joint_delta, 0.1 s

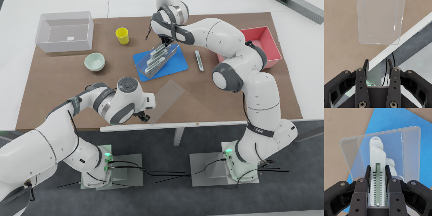R joints 25 42 8 -67 -4 107 84, 632 -11 81, -2 0 -100, -77 -64 1, 23. L joints -39 -41 -23 -163 -18 123 -3, 171 137 91, 0 0 -100, -66 -75 0, 41. Camera -156 20 1026, 37 0 -93, -4 -100 -2

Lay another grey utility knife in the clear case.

R505508496503497509506477 L500500500500500500500501
